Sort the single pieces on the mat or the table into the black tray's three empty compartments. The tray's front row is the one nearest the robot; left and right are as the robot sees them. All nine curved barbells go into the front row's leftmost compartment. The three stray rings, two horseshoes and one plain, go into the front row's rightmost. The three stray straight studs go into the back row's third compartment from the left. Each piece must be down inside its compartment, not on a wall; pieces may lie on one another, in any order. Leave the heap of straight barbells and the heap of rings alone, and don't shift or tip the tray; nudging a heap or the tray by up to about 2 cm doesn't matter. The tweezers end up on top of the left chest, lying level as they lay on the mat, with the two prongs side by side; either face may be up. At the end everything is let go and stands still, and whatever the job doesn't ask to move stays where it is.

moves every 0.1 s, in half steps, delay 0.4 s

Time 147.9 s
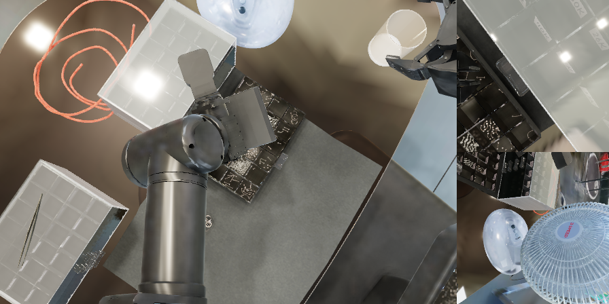C581 R561690330426556537542496591105e660609269 L496737298497598521594496533008e489646217

L506502498502498499509
L503498501502500499507
hold
hold
hold
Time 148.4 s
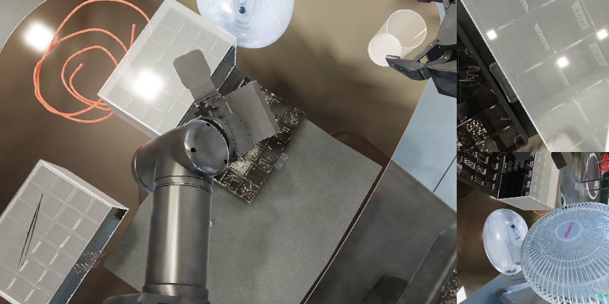C581 R561690330426556537542496591105e660609269 L496738300494597523590495544013e490647216

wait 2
L501478494502498503508
L501458487505498504508
L506454469511498505506
L509460453512496506500
L517472440509496506500
L517478440511498505500
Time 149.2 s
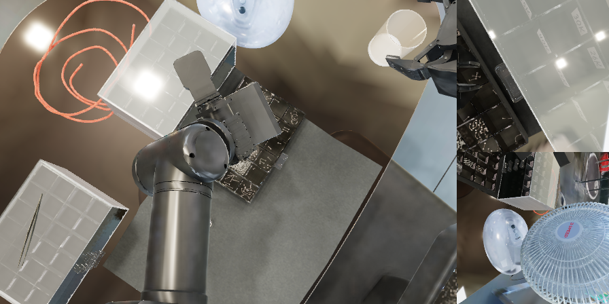C581 R561690330426556537542496591105e660609269 L496735299492597524589496545020e489648212

L513482435511498505500
L509484433510496508500
L512484436510496508500
L515484434509498506500
L515486434509498506500
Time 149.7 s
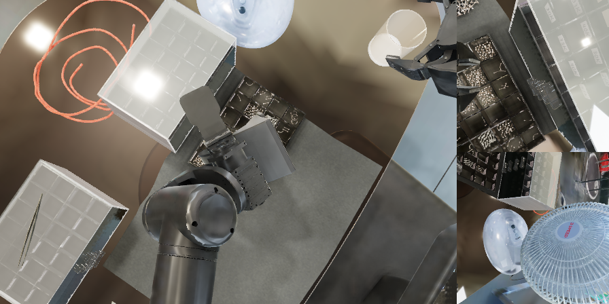C581 R561690330426556537542496591105e660609269 L497728286486594532588497548024e487653192

L515486434510498508500
L515486431509498506500
L518488431509498506500
L515490431509496506500
L518490431508496504500
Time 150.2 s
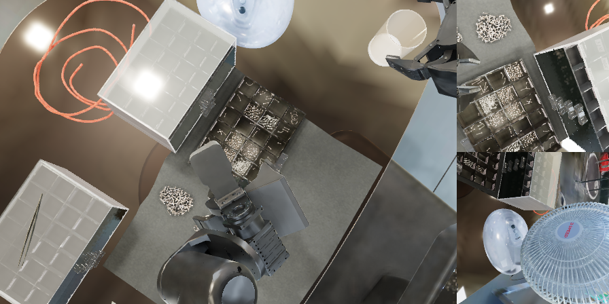C581 R561690330426556537542496591105e660609269 L498724271479590539586498551024e487654172

L515490431509498506500
L515492431509498506500
L518494427508496504500
L517494430508496504500
L517494430509498506500
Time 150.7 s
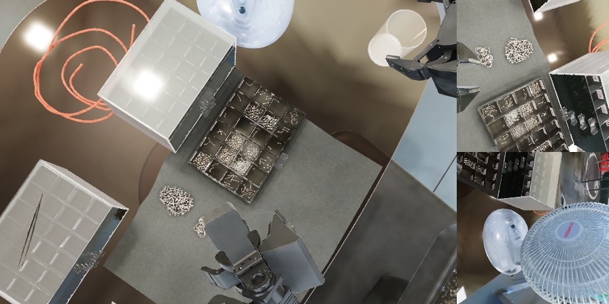C581 R561690330426556537542496591105e660609269 L500721253471584545584500554024e489648151

L517494430509498506500
L515500455
L513500462501498502500
L506494459505498504500
L510498452504498502500
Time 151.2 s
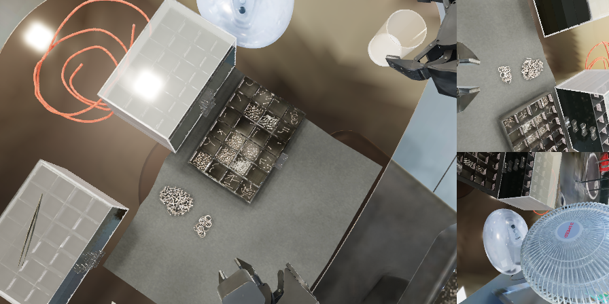C581 R561690330426556537542496591105e660609269 L502718235463577552582500557024e492637134

L508502470
L506502477501500502500
L504500478
L506502474501500502500
L504500481e511492488
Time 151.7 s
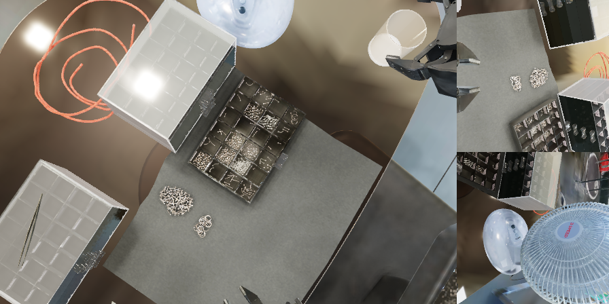C581 R561690330426556537542496591105e660609269 L504717225460574555581500559024e493631128

L505502482501500502500
L500502486
L501502484499498503500
L501500484
L503500486
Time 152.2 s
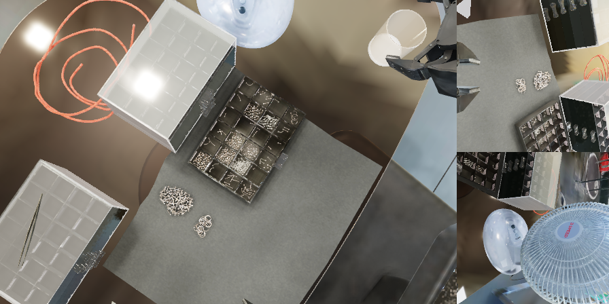C581 R561690330426556537542496591105e660609269 L505716220459572556581499559024e494628125

L502502492
L502502496
hold
hold
hold
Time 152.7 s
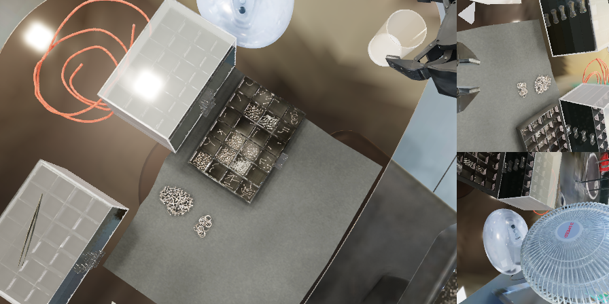C581 R561690330426556537542496591105e660609269 L505716217458571556580500560024e495626124

hold
hold
hold
hold
hold
